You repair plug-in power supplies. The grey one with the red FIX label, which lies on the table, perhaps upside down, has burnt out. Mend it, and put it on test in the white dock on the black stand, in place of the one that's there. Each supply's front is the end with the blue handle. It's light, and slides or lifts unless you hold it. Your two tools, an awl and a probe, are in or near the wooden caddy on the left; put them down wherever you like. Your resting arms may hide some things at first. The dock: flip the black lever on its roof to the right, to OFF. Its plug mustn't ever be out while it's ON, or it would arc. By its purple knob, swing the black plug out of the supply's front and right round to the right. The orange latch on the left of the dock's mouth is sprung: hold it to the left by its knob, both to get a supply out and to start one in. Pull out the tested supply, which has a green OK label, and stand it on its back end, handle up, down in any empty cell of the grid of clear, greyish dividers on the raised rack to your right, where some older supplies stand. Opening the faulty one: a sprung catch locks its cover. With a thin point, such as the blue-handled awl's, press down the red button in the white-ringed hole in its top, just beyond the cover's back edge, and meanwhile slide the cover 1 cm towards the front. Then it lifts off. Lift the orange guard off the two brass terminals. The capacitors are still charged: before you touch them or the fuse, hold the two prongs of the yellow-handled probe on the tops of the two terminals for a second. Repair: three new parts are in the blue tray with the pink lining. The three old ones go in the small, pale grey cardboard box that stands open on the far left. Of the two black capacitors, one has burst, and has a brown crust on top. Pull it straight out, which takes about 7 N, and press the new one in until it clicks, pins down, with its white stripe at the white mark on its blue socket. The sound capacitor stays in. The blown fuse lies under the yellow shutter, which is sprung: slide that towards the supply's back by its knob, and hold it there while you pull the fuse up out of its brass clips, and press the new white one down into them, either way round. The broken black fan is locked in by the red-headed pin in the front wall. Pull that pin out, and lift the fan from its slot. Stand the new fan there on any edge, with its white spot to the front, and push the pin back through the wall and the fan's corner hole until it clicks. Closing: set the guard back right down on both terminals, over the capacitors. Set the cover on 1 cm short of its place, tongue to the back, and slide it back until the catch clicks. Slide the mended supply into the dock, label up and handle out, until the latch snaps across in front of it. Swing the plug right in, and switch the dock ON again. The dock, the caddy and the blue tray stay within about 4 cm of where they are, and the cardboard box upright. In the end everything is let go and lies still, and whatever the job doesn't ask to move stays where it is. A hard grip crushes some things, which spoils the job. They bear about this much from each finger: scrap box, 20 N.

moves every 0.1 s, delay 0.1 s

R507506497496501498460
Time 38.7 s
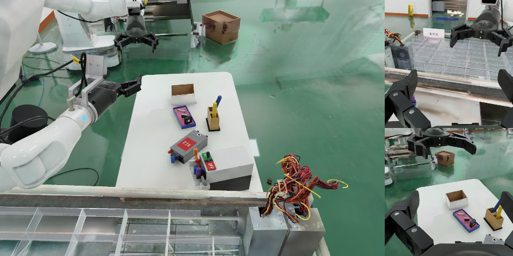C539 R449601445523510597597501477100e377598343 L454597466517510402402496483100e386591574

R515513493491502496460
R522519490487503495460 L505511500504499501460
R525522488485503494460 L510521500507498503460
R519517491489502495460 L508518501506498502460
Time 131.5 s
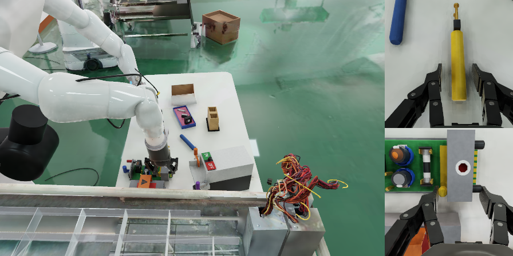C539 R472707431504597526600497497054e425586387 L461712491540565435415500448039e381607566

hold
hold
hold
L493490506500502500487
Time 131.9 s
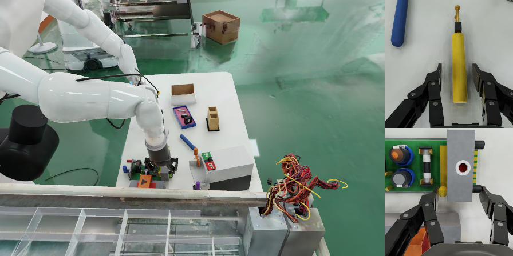C539 R472707431504597526600497497054e425585387 L461711490540565435415500448039e381606566

L485479512501503500487
L482482498502507498491
L481489479503512496500
L484490470502512496500
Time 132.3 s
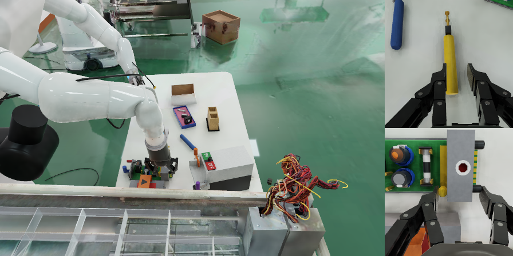C539 R472707431504597526600497497054e425585387 L456705490536565433411503454027e379601571

L487490472502511496500
L485490471502512496500
L485490472501512496500
L486490472501512496500
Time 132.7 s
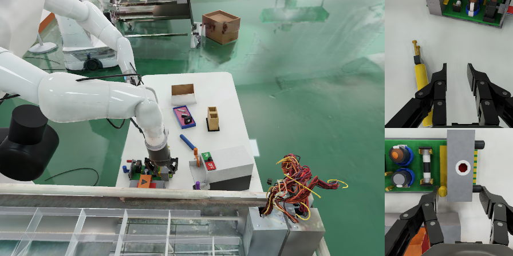C539 R472707431504597526600497497054e425585387 L449701478528565430405509470027e382599571

L484490469501512496500
L486490470501511496500
L487491473501511496500
L487491472500511495500
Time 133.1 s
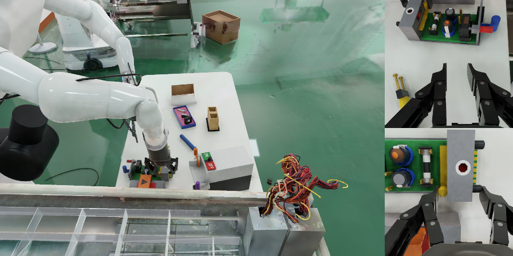C539 R472707431504597526600497497054e425585387 L444697466520565427402514486027e386598570

L492494482504522479500
L496498494508533464500
L500500500509534460500
L499501499508534460500
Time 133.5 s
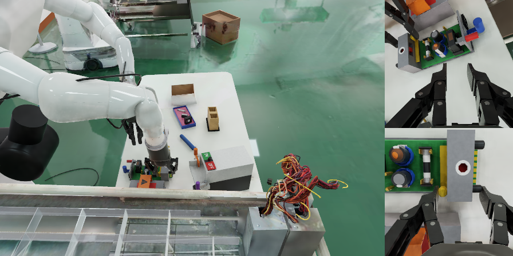C539 R472707431504597526600497497054e425585387 L441695461517565426411543517027e388599568

L498500498508534461500
L499500499508534461500
L497501495507523479500
L495503492506511499500
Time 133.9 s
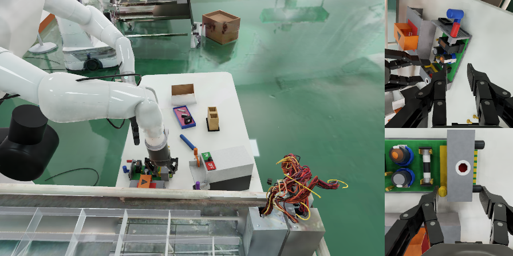C539 R472707431504597526600497497054e425585387 L441696461516565426475575561027e387602566

L495502487508513502500
L494504487510515504500
L493504485510516504500
L494504486509515504500
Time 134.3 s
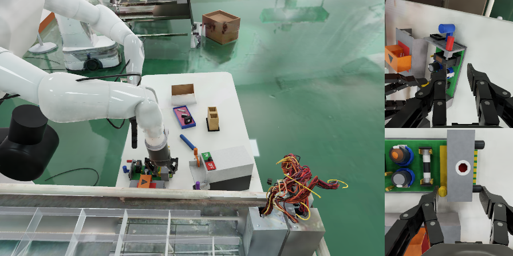C539 R472707431504597526600497497054e425585387 L439697457500574433484566573027e402600559

L495502490505510503500
L496501491504508502500
L494504494505509503500
L496501491504509503500
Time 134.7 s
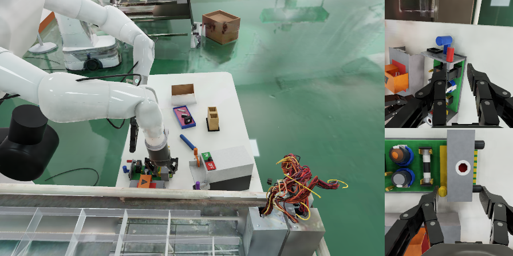C539 R472707431504597526600497497054e425585387 L437699454487579440492559580027e415597548

L496501492504507503500
L495501492504507503500
L496502493503508502500
L496501493503507502500
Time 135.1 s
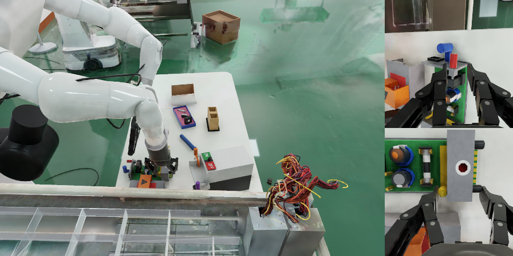C539 R472707431504597526600497497054e425585387 L436699451478582447499554584027e422595536

L497500496502503502500
L498500498
L499501501
hold
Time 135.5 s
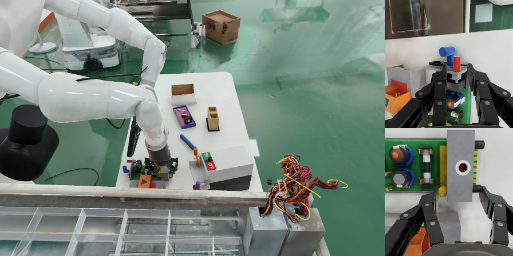C539 R473707431504597526600497497054e425585387 L435699449474582449501553585027e425594530

hold
L498505497499501500500
L497509495
L497508493498500500500
L499506493
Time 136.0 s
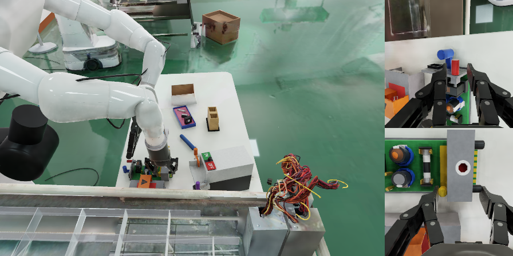C539 R473707431504597526600497497054e425585387 L435702449474582449502554584027e425596529

L499506495
L499506495498500500500
L499506495
L499505495
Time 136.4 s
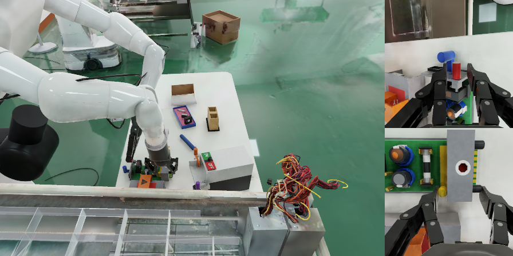C539 R473707431504597526600497497054e425585387 L434704447474581447503555583027e424598527

L500502496499500500474
L501501498499500500474
L500500499500499500486
L500500499500499500491
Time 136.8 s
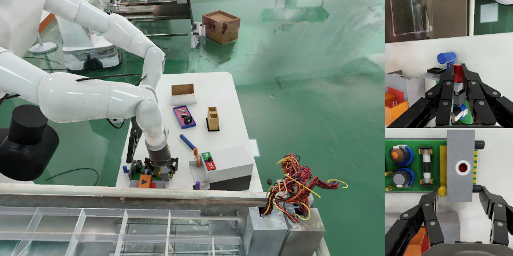C539 R473707431504597526600496497054e425585387 L434706446474580447502556583010e424599526

L500500500500500500491
L500500500500500500491
hold
hold
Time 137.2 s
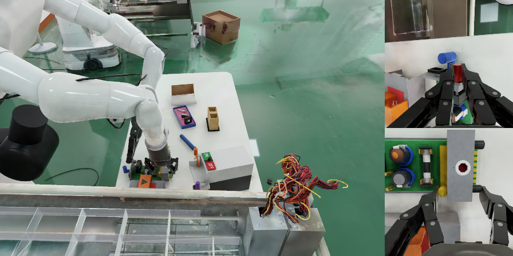C539 R473707431504597526600496497054e425585387 L434706446474580446502556583010e424599527

hold
hold
L495500500
L491500500501500500491
L489500501
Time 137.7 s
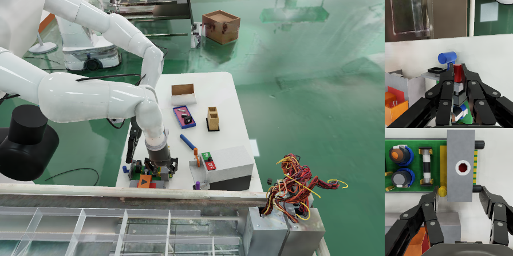C539 R472707431504597526600497497054e425585387 L433705446474581447501556583010e423599528

L493500501
L495500501501501500491
L493501500
L493501500502500500491
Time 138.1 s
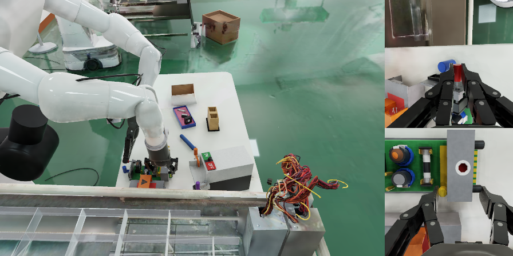C539 R472707431504597526600497497054e425585387 L430705446474581448502555584010e422599530

L492500501
L494500501
L497501501
hold
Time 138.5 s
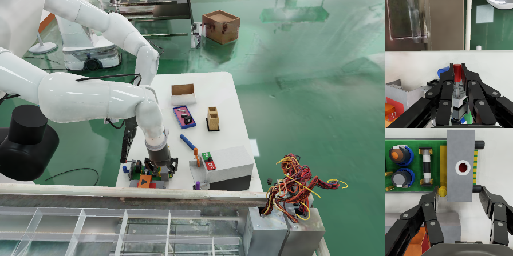C539 R472707431504597526600497497054e425585387 L428706446474582449502553585010e422599532

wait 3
L500500500500500500515
L500500500500500500515
L500500500500500500512
hold
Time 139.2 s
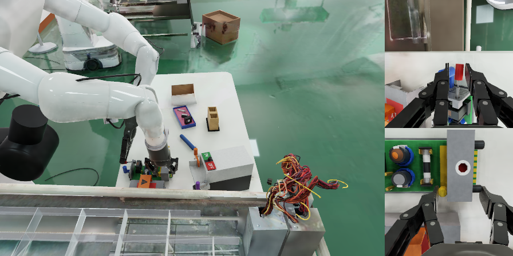C539 R473707431504597526600496497054e425585387 L428706446474582449502553585022e422599532

hold
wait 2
L504490506
L507480513
L515479507498504496500
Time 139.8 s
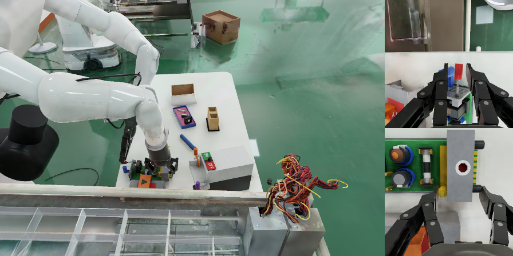C539 R473707431504597526600496497054e425585387 L428703448474582449502553585024e422598533

L519484497497509492500
L519489491497509491500
L517492491497509492500
L510496496492524484500
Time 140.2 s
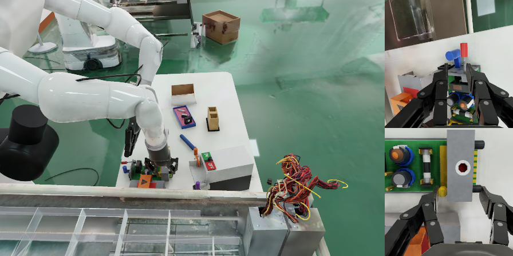C539 R473707431504597526600497497054e425585387 L435698447476583449517555581024e424594533

L504497497488540475500
L500500500487543473500
L500500499487543473500
L500500500487543473500
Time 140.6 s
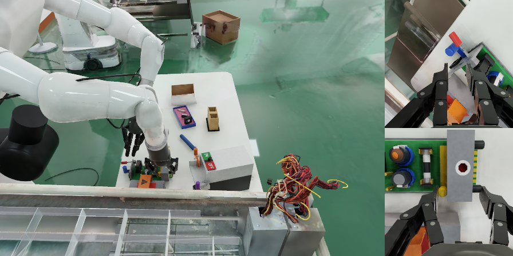C539 R473707431504597526600497497054e425585387 L437697446477582448576549543024e425594531

L501499500487543473500
L505502496493523481500
L509504491498504489500
L510505491499500489500e495500515
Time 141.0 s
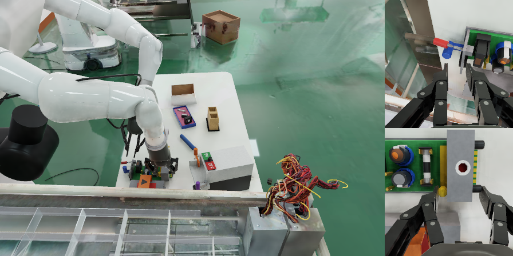C539 R473707431504597526600497497054e425585387 L438697445480583447597522498024e424595533

L510505492499500490500e495499514
L508504494499500492500
L507503495499500493500
L504502498500500496500
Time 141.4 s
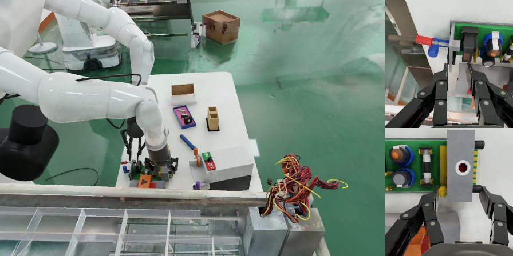C539 R473707431504597526600497497054e425585387 L442699441491584446600510498024e422596537

L504501498500500496500
L505501495500500495500
L505503495500500495500
L506503495500500495500
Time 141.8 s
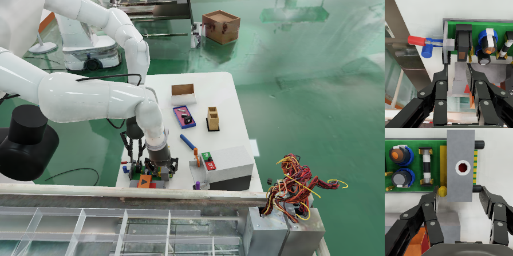C539 R473707431504597526600497497054e425585387 L444700440496584446600503498024e421597538

L503501498500500497500
hold
hold
hold
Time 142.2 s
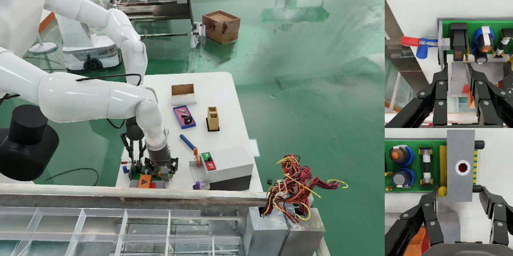C539 R473707431504597526600497497054e425585387 L444700439499584446600500498024e420598539

hold
L501505500
L501509500
L499510499
L499508498
L500507499
